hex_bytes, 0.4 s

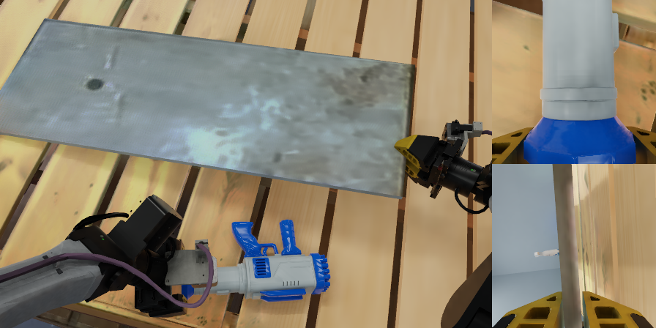R 351 711 438, -78 23 58, 21 97 -11, 12. L -24 828 221, 48 87 6, 9 1 -100, 60. Camera 858, 9 87 48, 99 -10 0

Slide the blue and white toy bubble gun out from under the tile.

8008008007F97FC80FF1778A82F7D877B7FA8C4797
